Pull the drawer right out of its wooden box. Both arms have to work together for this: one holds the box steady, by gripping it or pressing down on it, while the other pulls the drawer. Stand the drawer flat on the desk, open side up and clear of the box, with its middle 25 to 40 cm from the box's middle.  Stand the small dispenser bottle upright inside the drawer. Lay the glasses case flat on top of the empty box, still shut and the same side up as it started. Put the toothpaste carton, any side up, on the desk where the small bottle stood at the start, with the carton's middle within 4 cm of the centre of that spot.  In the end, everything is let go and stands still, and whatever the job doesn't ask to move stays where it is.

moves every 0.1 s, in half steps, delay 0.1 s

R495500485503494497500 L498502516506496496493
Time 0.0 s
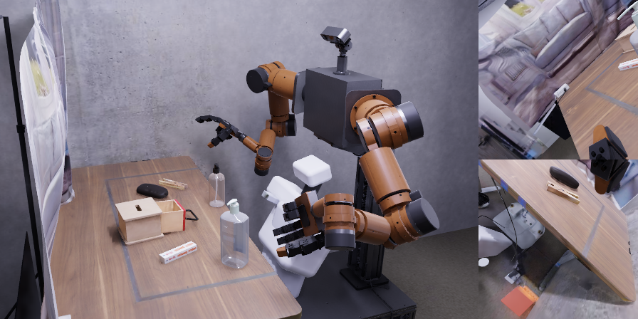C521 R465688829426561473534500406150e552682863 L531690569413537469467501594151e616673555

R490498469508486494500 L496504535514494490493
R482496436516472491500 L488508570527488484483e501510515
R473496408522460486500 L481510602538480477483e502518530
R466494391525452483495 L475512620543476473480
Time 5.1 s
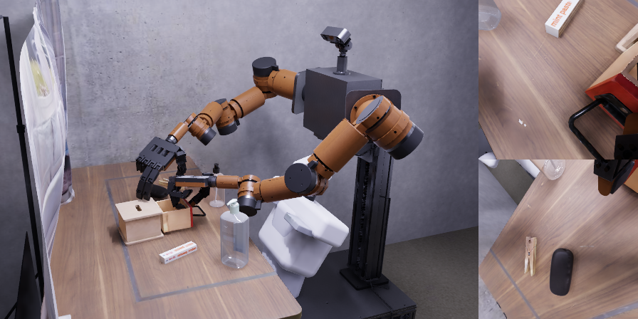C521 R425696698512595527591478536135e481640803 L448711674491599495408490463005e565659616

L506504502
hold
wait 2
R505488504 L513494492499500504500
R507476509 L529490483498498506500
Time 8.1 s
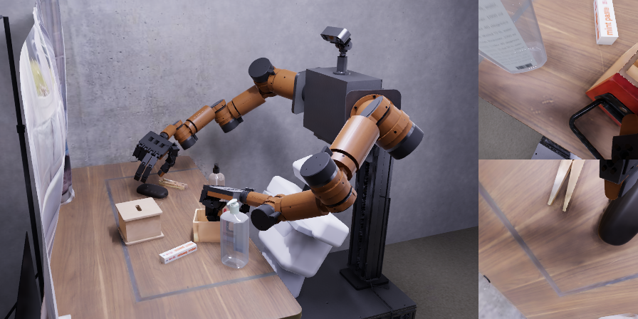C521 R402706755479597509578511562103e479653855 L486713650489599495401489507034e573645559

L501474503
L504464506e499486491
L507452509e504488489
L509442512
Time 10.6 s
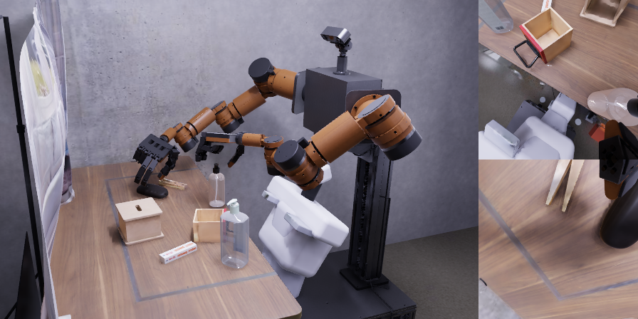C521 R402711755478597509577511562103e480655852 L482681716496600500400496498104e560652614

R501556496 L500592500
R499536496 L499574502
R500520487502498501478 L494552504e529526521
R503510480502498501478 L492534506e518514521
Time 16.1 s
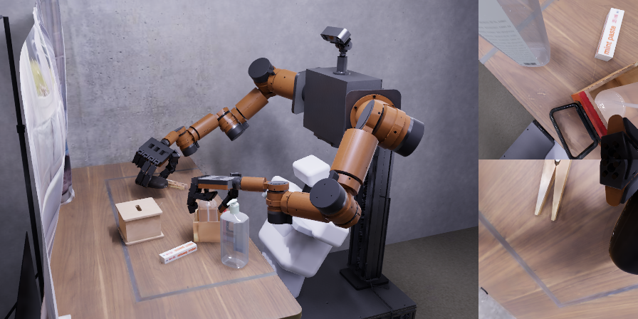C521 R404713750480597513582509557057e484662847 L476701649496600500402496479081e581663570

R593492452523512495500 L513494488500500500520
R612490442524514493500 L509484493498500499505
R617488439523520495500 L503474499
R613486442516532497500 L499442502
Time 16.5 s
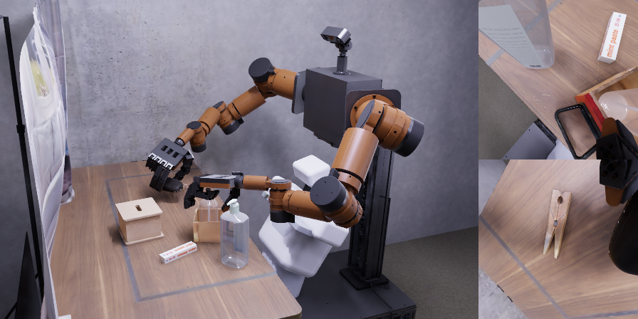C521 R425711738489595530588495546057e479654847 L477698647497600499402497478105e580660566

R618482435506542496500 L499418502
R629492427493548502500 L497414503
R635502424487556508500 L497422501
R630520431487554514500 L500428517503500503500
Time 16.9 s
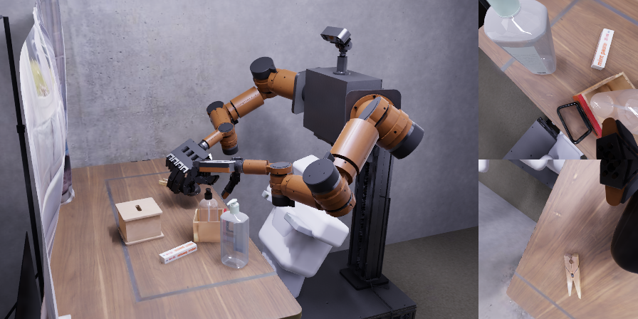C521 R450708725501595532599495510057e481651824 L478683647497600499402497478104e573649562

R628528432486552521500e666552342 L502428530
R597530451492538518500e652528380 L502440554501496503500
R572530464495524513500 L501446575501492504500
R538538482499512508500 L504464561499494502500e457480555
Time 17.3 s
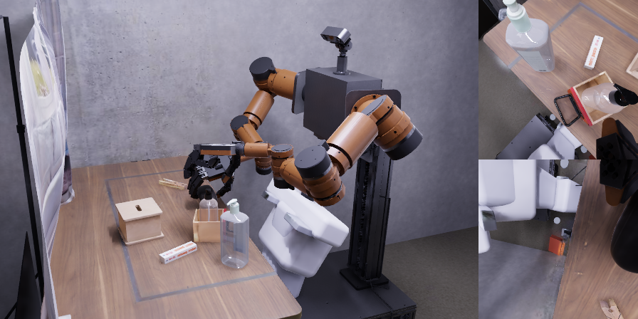C521 R472714713498597523596508474057e509661795 L478669655496600499403496475104e566642566

R515544495 L503478539498496499500e468476537
R504538501 L498486518
R502528501 L499494508
R500516500e502490488
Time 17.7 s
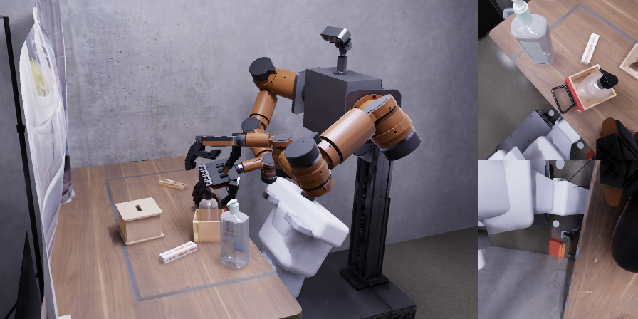C521 R475723712497597523595510471057e520662790 L478666662496600498404496472104e560639574

hold
hold
hold
hold
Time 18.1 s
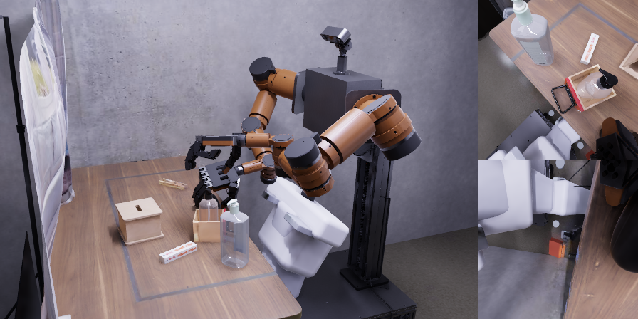C521 R475724712496597524595511471057e520661789 L478666662496600498404495472104e560639574

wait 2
R505496504500502500534
R511494506500502500534
R513492507500500500522
R514488509500500500512
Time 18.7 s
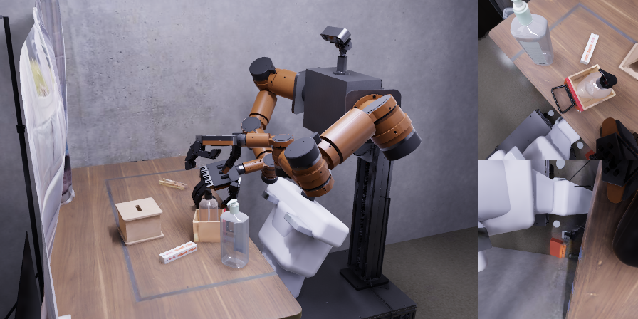C521 R476723712496597524595511471093e520661789 L478665662496600498404495472104e560640574

R509476505
R502464501e469484498
R498454499e465480496 L501510509
R496446501 L500522517
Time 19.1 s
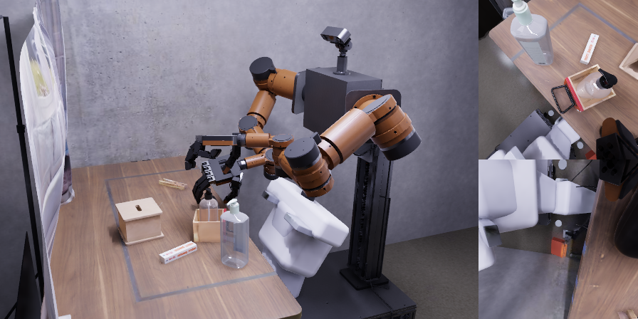C521 R478716714497597524595511470101e515660790 L478666663496600498404495472104e560640575

R487458514 L501546539500498500500
R474472527 L502566556
R446480557 L504584567500496500500
R423482586500504500500 L505594578
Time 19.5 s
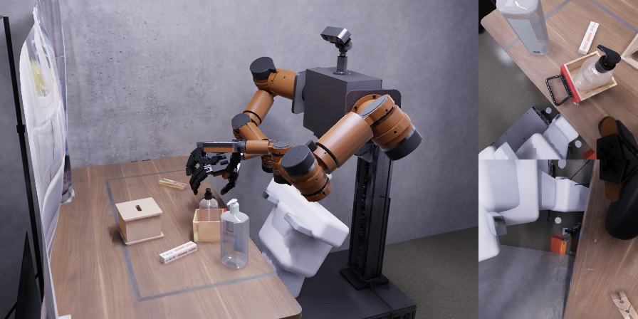C521 R473708718496597524595511471101e506658794 L478677672495600498405495471104e561649585

R408484599 L507598583501498498500
R407482603500504500500e432512610 L508596581500496500500e542562597
R406482605e443508614 L507584570e542550591
R405482607498506499500 L506578561501496498500
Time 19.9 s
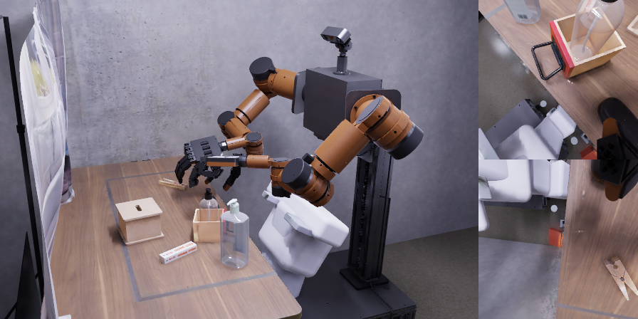C521 R455704739497597524594511469101e490659814 L479697689494600499405494468104e567661604

R412482601 L503550541
R419484592 L504528525
R443490565502504501500 L500514511
R465494541
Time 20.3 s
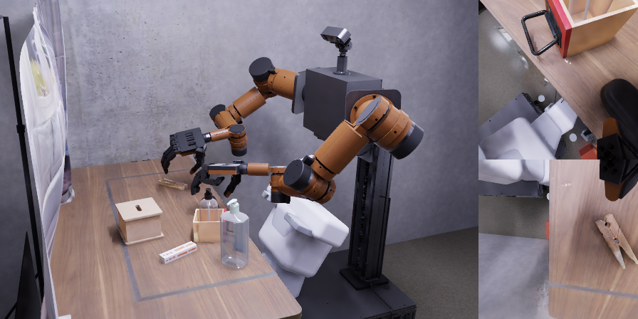C521 R437700759498597523594510467101e481656835 L479707697495600499406495467104e571664615

R486496516
R496500505
hold
hold
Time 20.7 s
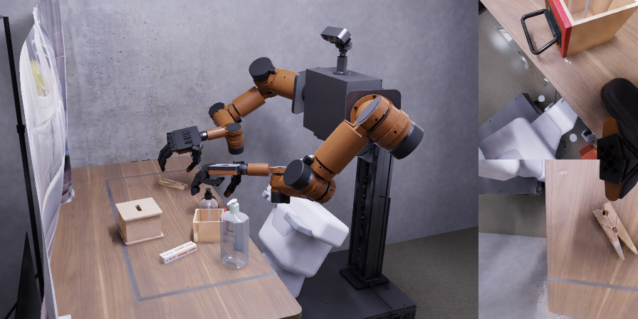C521 R434700762498597524593511466101e479655839 L479707698495600499406495467104e571664615

L497516501
L495534502500498500500
L495556502
L497574501
L498556499
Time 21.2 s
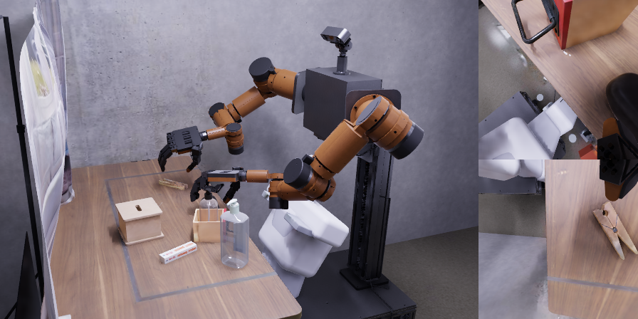C521 R434700762498597524593511466101e479655839 L478717698495600500406495466104e572664619

L496534499
L490520505498498499476
L483512511498498499476
L490506509
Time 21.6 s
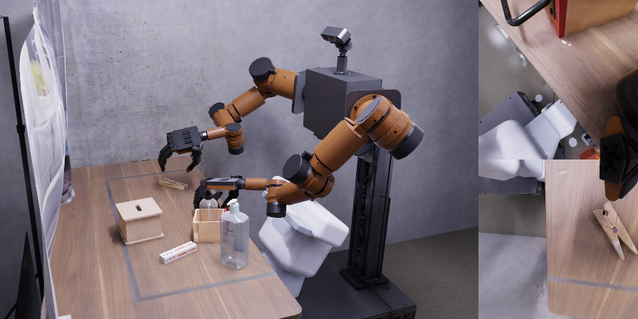C521 R434700762498597524593511466101e479655839 L477724699495600498406495465081e572662624

L497504501
L497504501500500500473
L495502502500500500474e505504504
L497502501500500500493e506506500
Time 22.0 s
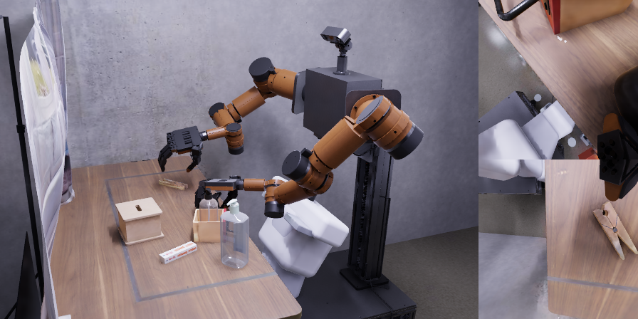C521 R434700762498597524593511466101e479655839 L476725700495600498406495465059e571661627

hold
L500490500
L500480500
L500464500
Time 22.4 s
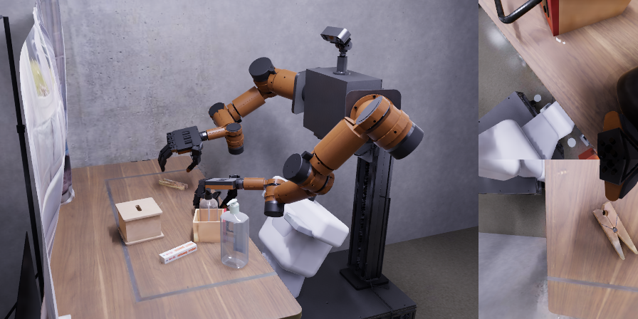C521 R434700762498597524593511466101e479655839 L475724700495600498406495465056e572662626

L500448500
L500460500
L501474503
L500488500
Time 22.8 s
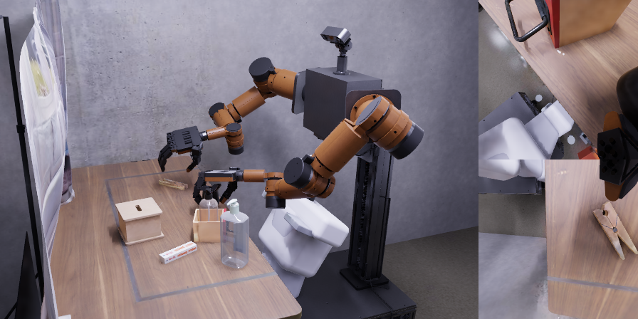C521 R434700762498597524593511466101e479655839 L475715700495600498406495465056e572663623

hold
hold
hold
L494490492496498499500
L488478485494496498500
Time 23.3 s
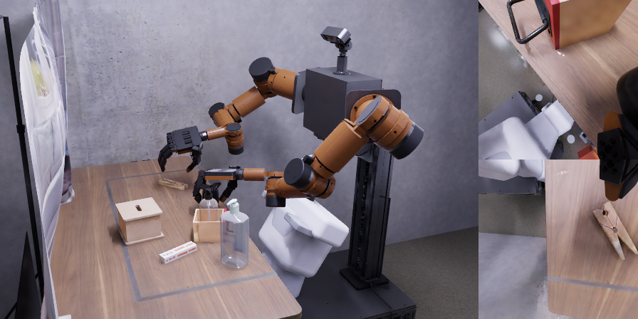C521 R434700762498597524593511466101e479655839 L475714699495600497407495465056e572663623

L472454471493492495500
L456434455490488492500
L438428447499494491500
L424428439508500490500
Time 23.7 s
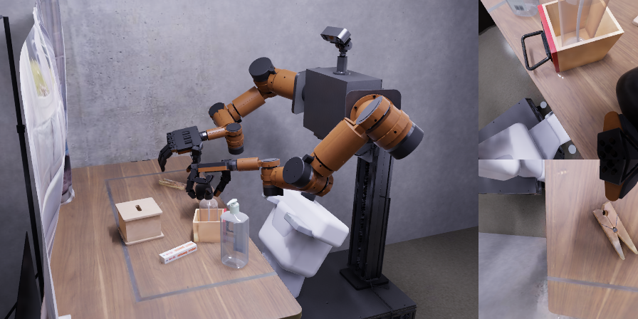C521 R434700762498597524593511466101e479655839 L468703691500600490408497460056e569661622

L409452428527512490500
L401476427543524492500
L405484403526512498500e484494467
L413488391507502505500e495502520
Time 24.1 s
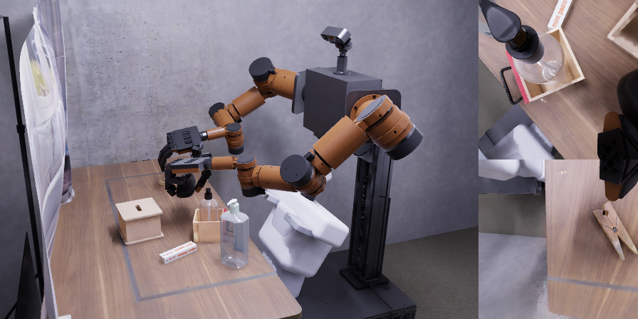C521 R434700762498597524593511466101e479655839 L448694677507599511405510472056e561655611

L426486396498496506500
L432482398493488508500
L439480407486488510500
L450482419487486508500
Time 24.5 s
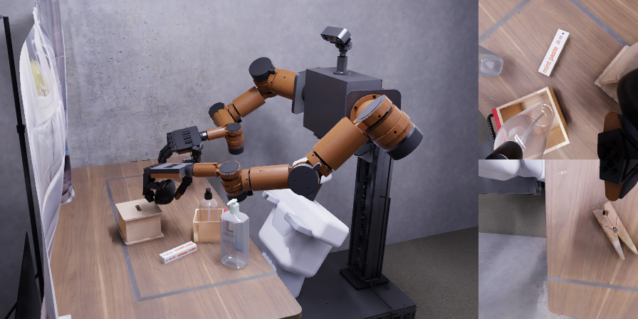C521 R434700762498597524593511466101e479655839 L432691653500600506405502468056e559653617

L463494443491490507500
L478508467496494505500
L490524486
L497538501
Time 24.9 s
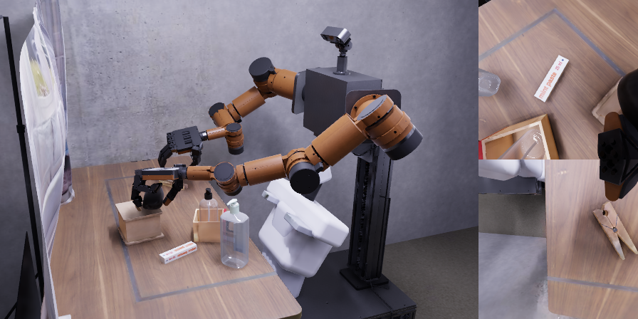C521 R434700762498597524593511466101e479655839 L424691641495600497408494462056e555645625

L501532503
L501520504
L499512502
L497496501
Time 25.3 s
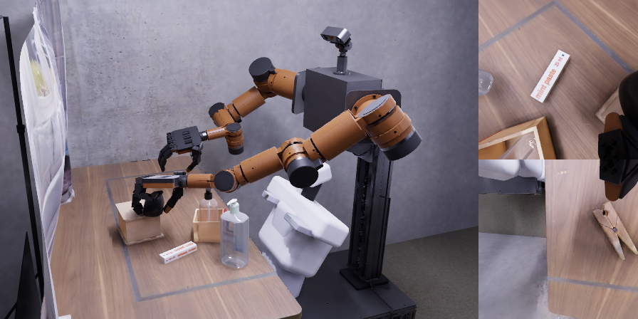C521 R434700762498597524593511466101e479655839 L424698641495600497408494462056e551638627

hold
hold
hold
L505496498500500500534
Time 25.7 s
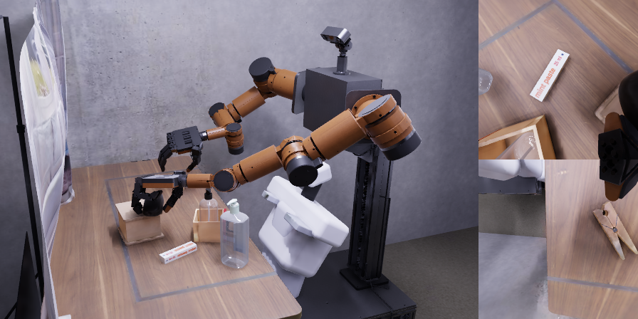C521 R434700762498597524593511466101e479655839 L424697641495600498408495462056e551638627

L510494495500500500534
L517496495496500501522
L516490491498500499512
L508484496499498502500
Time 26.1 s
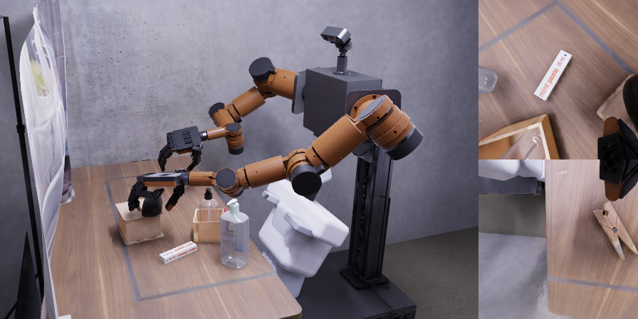C521 R434700762498597524593511466101e479655839 L426695641496600499408496461099e557648626

L496474499498494506500
L494456506503492510500
L493444508504490512500
L513452507506490513500
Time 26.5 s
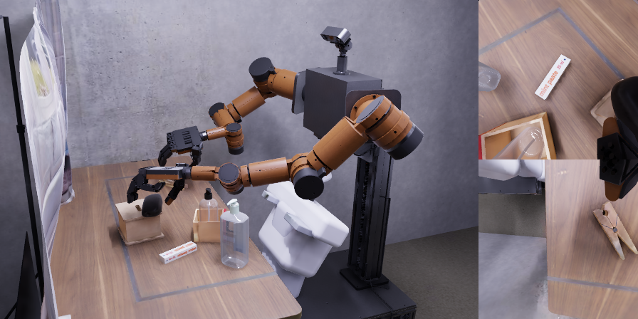C521 R434700762498597524593511466101e479655839 L426687641490599498410490457101e561653628

L533456509507494515500
L563458503507496522506
L587452501509496529506
L603454496511500529506
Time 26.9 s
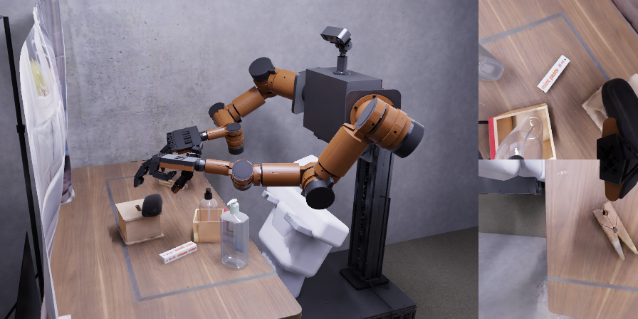C521 R434700762498597524593511466101e479655839 L435675641474596504415479452106e573664631

L611450490513504530500e612576478
L614460476507518522508e594582382
L616474466505532510507
L580512441489544490508
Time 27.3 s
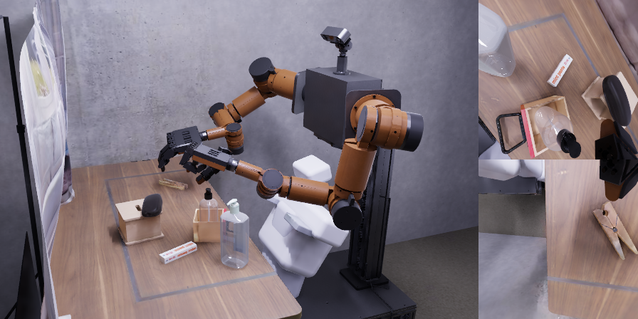C521 R434700762498597524593511466101e479655839 L460663638457589517416467457117e593678615

L544544429479556469505
L517566410466548452505e424314198
L498584397455534442500e403260286
L478586393446512441500e394256397
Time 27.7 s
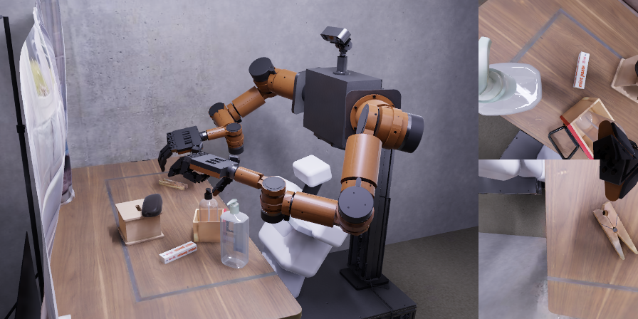C521 R434700762498597524593511466101e479655839 L469674627488598515401489493128e586660562

L469572413446500447500
L466564429449498452500e394348554
L464554434451494458500e400400592
L470528464468496476500
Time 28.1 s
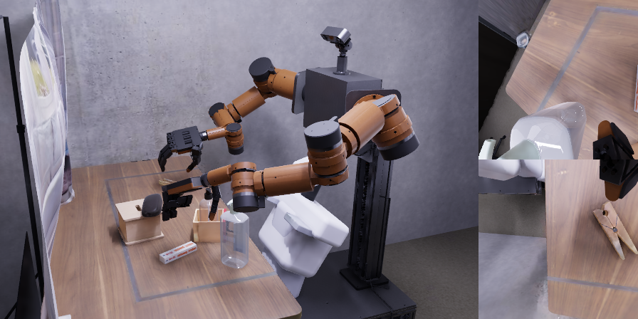C521 R434700762498597524593511466101e479655839 L464692609530593480405529491128e565622557

L486518485482498485500
L494510494492498493500
L496500501
hold
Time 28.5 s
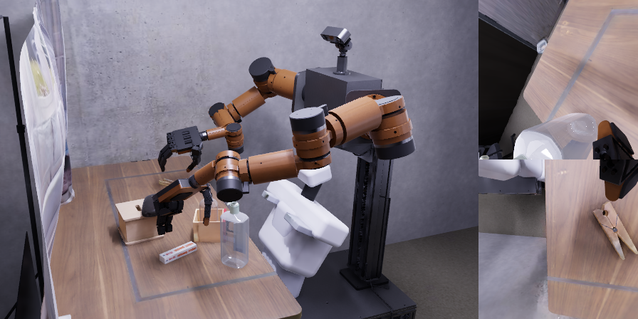C521 R434700762498597524593511466101e479655839 L461696605540586469408537485128e556617568

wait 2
L498512499
L496524499
L493550495
L490572492502502501500
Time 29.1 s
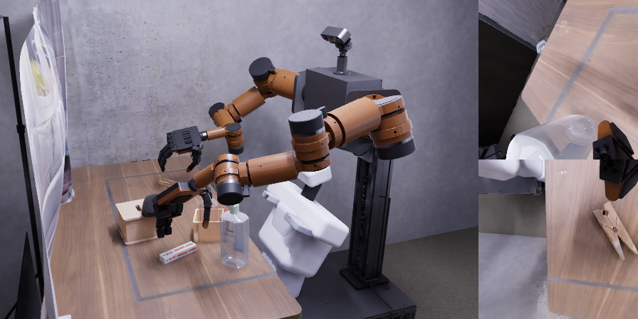C521 R434700762498597524593511466101e479655839 L460700605539586468408536485128e556620570

L497570497e500564530
L501558503
L501542503
L501528503
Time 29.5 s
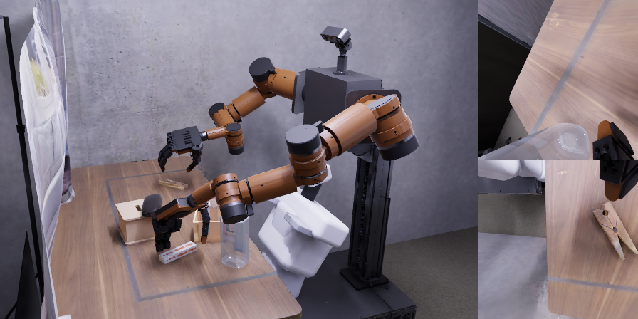C521 R434700762498597524593511466101e479655839 L459713604538587468408536487128e555631575

L501514490
L505504480
L508500465
L510500453
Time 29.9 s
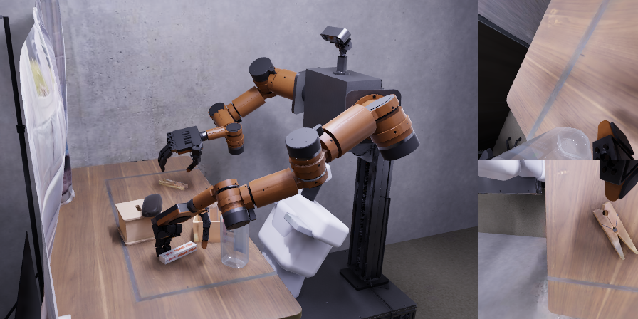C521 R434700762498597524593511466101e479655839 L460716601539587469408536487128e556633575

L510500446
L510500446
L510502448
L512502449e512512483
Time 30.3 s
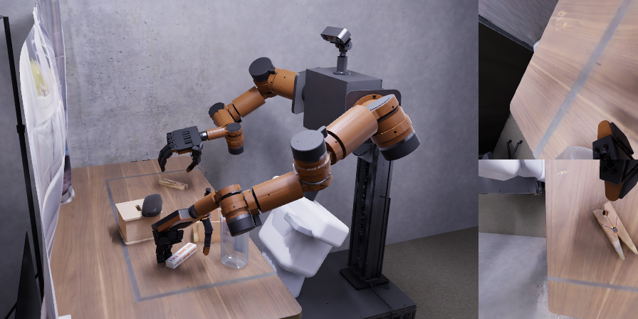C521 R434700762498597524593511466101e479655839 L462716590539587469408536487128e558633571

L509500461e509512486
L505500472
L499498496
L497496514
